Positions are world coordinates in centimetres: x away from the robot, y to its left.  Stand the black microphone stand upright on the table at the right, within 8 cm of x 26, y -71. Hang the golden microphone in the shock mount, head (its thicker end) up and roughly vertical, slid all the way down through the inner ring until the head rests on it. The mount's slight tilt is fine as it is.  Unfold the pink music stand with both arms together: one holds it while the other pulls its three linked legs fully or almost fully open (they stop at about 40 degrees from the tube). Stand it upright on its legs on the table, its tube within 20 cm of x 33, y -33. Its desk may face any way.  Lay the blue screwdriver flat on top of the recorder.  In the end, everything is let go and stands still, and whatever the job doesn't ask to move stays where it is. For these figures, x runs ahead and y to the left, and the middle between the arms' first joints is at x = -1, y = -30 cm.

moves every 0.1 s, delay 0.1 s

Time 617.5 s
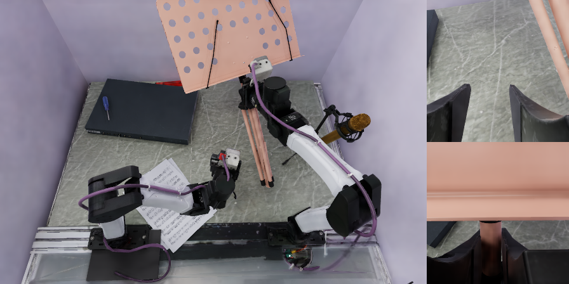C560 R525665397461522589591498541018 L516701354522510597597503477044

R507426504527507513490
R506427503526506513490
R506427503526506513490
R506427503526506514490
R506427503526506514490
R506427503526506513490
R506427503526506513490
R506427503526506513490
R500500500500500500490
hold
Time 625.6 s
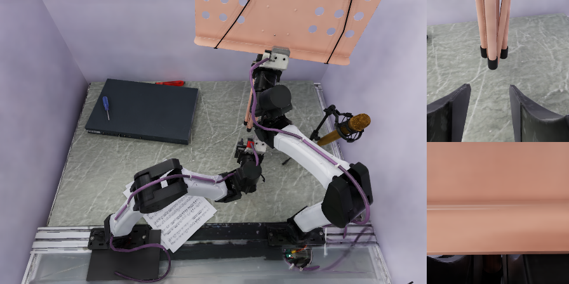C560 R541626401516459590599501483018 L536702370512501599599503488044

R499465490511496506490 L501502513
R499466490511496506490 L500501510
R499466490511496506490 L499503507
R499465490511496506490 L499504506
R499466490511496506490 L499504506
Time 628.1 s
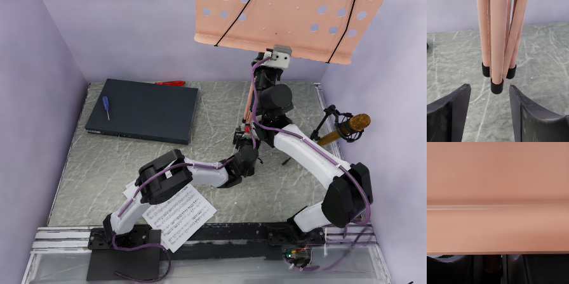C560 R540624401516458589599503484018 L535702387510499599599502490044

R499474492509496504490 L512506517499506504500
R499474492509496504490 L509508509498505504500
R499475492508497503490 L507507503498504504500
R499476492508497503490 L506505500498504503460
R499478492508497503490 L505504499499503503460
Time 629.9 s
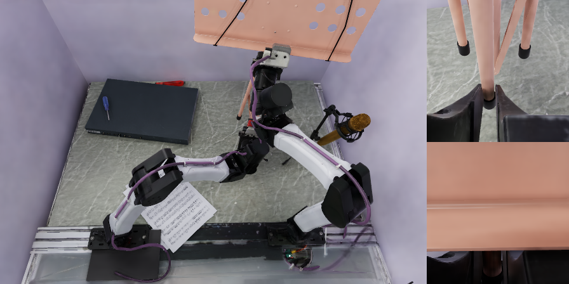C560 R540624401516459590599501483018 L536705378514523596599501485013

R500476492510496505490 L491537445474506510490
R501476492510496506490 L490535443473506510490
R501475491510496506490 L488535438471506510490
R501475491510497506490 L486534434469506511490
R502475491510497507490 L485534433469506511490
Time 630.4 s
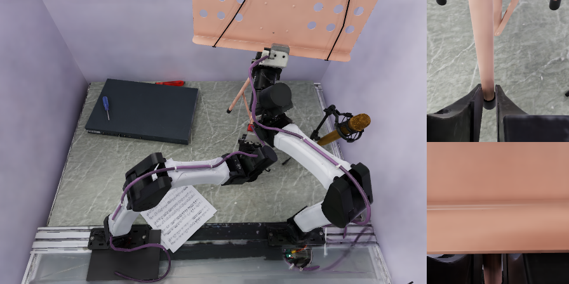C560 R540624401515459590599500484018 L535706366513541590599501485013

R502475491510497507490 L484533433468506511490
R502475491510496508490 L485531444474506510490
R502475491510496508490 L485530446474506510490
R502475491510496508490 L485528449476505509490
R502475491510496508490 L486527451477505509490
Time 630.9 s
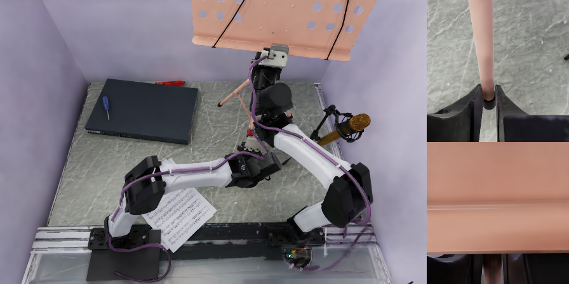C560 R540624401514459590599499484018 L533708354512557581599501484013

R502475491510496508490 L487526454478505508490
R502475491510496508490 L487525457479505508490
R502476491510497508490 L488524460481504507490
R503476491510497508490 L489523462482504507490
R504477491509498508490 L490522463482504507490
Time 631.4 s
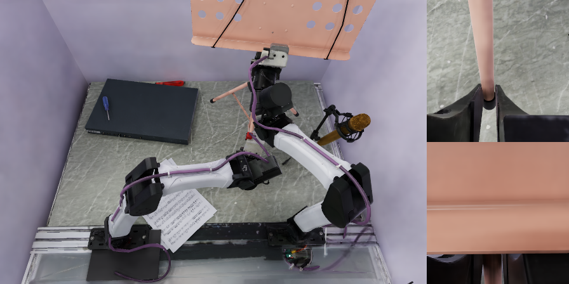C560 R539623401513457590599499486018 L531710348511566574599501484013

R505480492508499507490 L490522463483504507490
R506482492508500507490 L491522463482505507490
R507482492508500507490 L492523464483505506490
R507482492508500506490 L493523465483505506490
R507482492508500506490 L493524466484505506490
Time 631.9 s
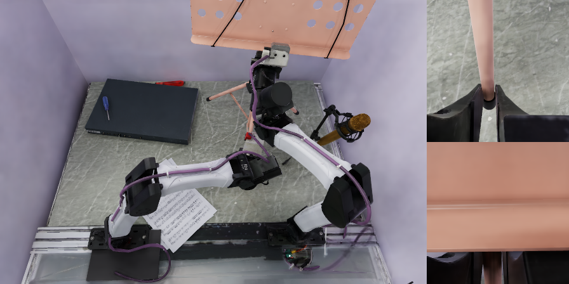C560 R538623401512457590599501487018 L531709347510569572599501485013

R506481491508500506490 L494523466485505505490
R506481491508500506490 L494523467485505505490
R506481491508500506490 L494523467485505505490
R507481491508500506490 L494523467485505505490
R507481491508500506490 L494523467485505506490
R507481491508500506490 L493524467485505506490
R507491491508500506490 L495531471487504505490
R507502491509500506490 L497538474489503504490
R507512491509500506490 L498546478490502504490
R507522491510500506490 L499553481491502504490
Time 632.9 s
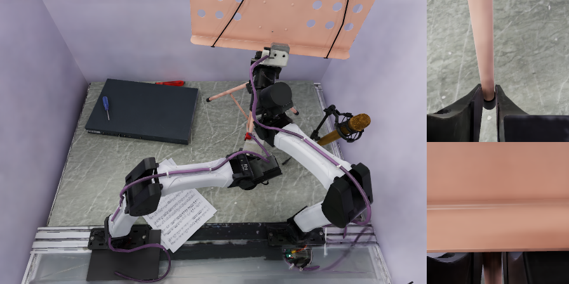C560 R538624401512458590599501487018 L531711346510569572599501485013

R507528491510499506490 L500555484493501503490
R508529491510499506490 L501553487494500503490
R508530492509500507490 L502550490496500502490
R508531493509500506490 L503547493497500501490
R508530494508500506490 L501543491496501501490
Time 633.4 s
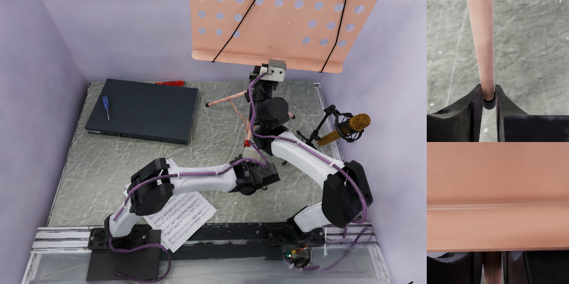C560 R538634399510454588599502489018 L531723348508568573599502487013

R508531496507501506490 L501540489495501501490
R507531500504502505490 L501535487494502501490
R506532503502502504490 L500532485493502500490
R504535503499503502490 L500528484492503500490
R504537503496503501490 L500526483492503500490
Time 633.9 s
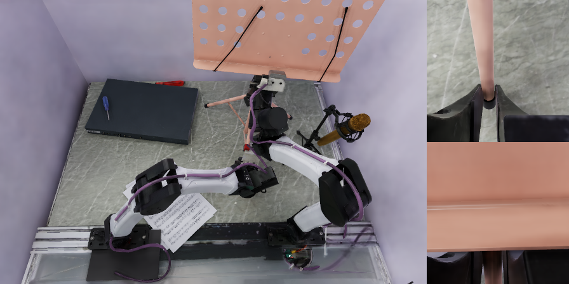C560 R539638398511452587599504490019 L531728349507566575599503488013

R503542503493503499490 L500523483492503500490
R502548504491504498490 L500522483492502500490
R502547504491504498490 L500521483492502501490
R503550505490504497490 L499519484493502501490
R503551505488505496490 L499517485494502501490
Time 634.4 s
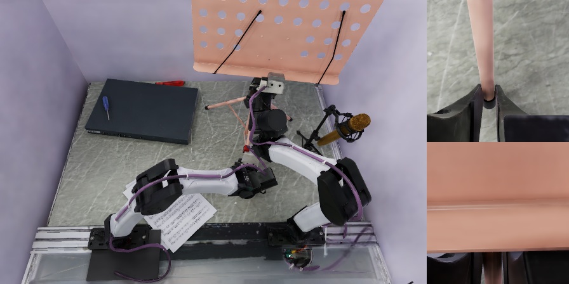C560 R539641398510453588599503490019 L532730348508567574599502487013

R503553505488505496490 L498516486494502501490
R503554505487505495490 L498515487495502501490
R503554505487505496490 L498515488495501501490
R502555506487505495490 L498514488495501501490
R502556506486506495490 L497513489496501501490
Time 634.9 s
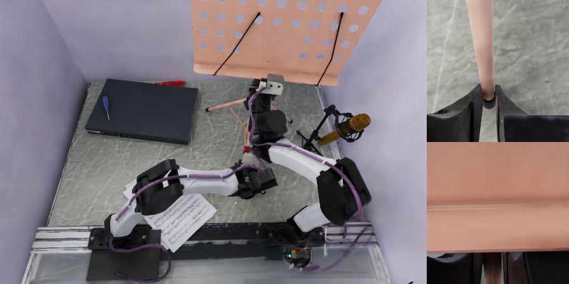C560 R539642398510454588599502490019 L532731347509569572599501487013

R502557506485506495490 L497512489496501501490
R502556506486506495490 L497512490497501502490
R502556506486506495490 L497512490497501502490
R502556506486506495490 L497511490497501502490
R502556506486506495490 L497511490497501502490
R502556506486506495490 L497511490497501502490
R502553506486505495490 L497510491497501501490
R501547506488505495490 L497506494
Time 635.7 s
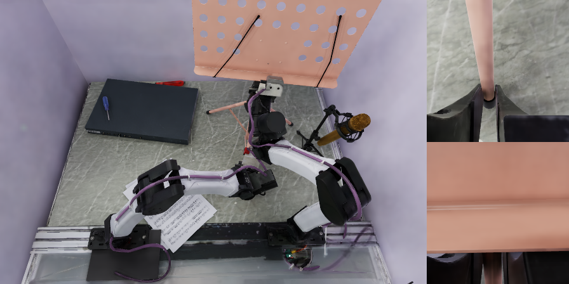C560 R540647398512456589599501488019 L532734345509572569599502486013

R500538505489504495490 L497500498
R499537506489503495490 L498499498
R499537506489503495490 L499499498
R499537506489503495490 L499498498
R499538506489503495490 L499498498
R499538506489503495490 L499498498
R499538506489503495490 L499498498
R499538507489503495490 L499498499
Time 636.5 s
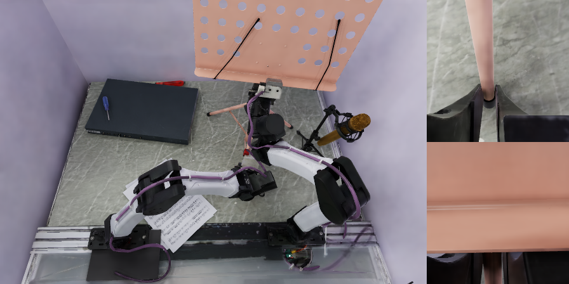C560 R540647398512456589599502487018 L532735345508572569599502486013

R499537507489503495490 L499498499
R500536507489503495490 L499497499
R500537508489502495490 L499497499
R500537508488502495490 L499497499
R500536508488502495490 L499497499
R500536508488502495490 L499497499
R500536508488502495490 L499497499
R500536509488503495490 L499497499
R500536509488502495490 L499497499
R500536508489502495490 L499497499
R499536508489502495490 L499497499
R499536508489502495490 L499497499
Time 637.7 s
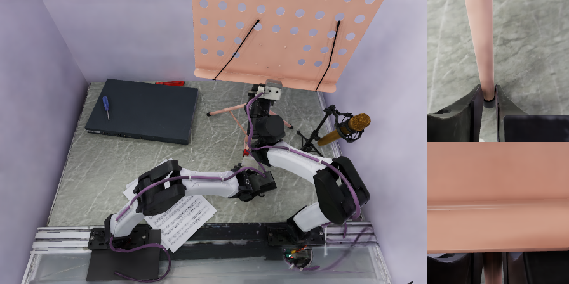C560 R540647397513456589599502487018 L532735345509572569599502486013

R499536508489502495490 L499497499
R499536508489502495490 L499497499
R499536508489502495490 L499497499
R499536508489502495490 L499497499
R499535508489502495490 L499497499
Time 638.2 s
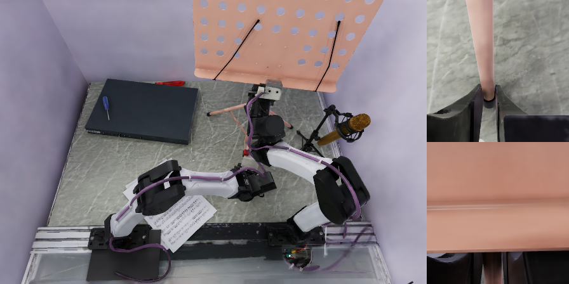C560 R540647397513455589599502487019 L532735345509571569599502485013

R499534508489502495490 L499497499
R498535509488502495490 L499497499
R498535509488502494490 L499497499
R498535509488502494490 L499497499
R498535509488502495490 L499497499
R498535509488502495528 L499497499500500500535
R498535509488502495528 L499497499500500500535
R499535509488502494526 L499498499500500500531
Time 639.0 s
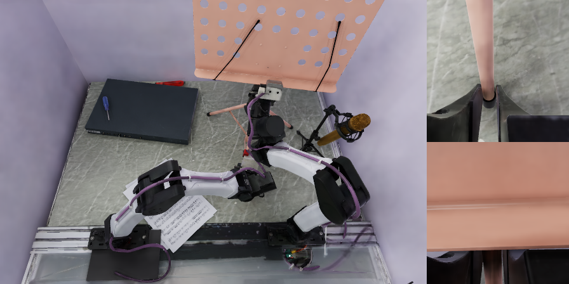C560 R540647397514455588599507487043 L532734344509571570599502485044

R498533510488503490500
R498530510489502489500 L498502502
R498526509490502489500 L497503502
R499524509490502489500 L498503502
R498523509490502489500 L498503502
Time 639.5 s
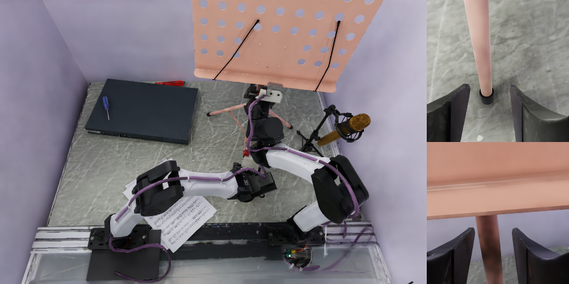C560 R540650397515457589599508487045 L532734344510571570599501485046

R498522509490502489500 L498503502
R498522509490502488500 L498503502
R499522509490502488500 L498503502
R499522509490502488500 L498503502
R498522509490502488500 L498503502
R498522508490502488500 L498503502
R498522508490502488500 L498502502
R498522509490502488500 L498502501
R499522509490502488500 L499502501
R499522509490502488500 L499502501
R498523509490502488500 L500502501
R498522508490502488500 L500502501
R498522508490502488500 L500502501
R498522509490502488500 L500502501
R498522509490502488500 L500502501
R499522509490502488500 L500502501
R499522509490502488500
R498522509490502488500
R498522508490502488500
R498522508490502488500
R498522509490502488500
R499522509490502488500
R499522509490502488500
R498522509490502488500
R496520500487501489500
R494518491484500489500
